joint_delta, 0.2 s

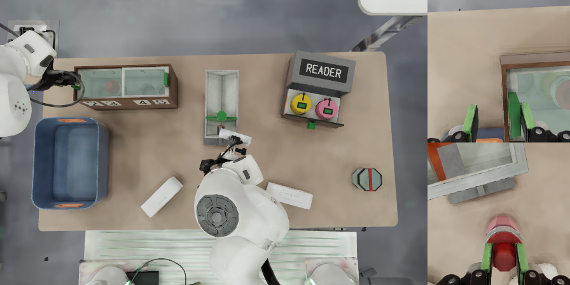R joints 32 6 13 -119 -17 130 74, 448 -26 111, 23 -7 -97, -30 -96 0, 23. L joints -20 18 24 -98 -9 126 8, 695 424 151, 20 0 -98, 1 -100 0, 44. Camera 457 -1 845, 8 1 -100, -2 -100 -1

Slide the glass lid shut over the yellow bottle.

R500508500497495511505478 L500500500500500500500501
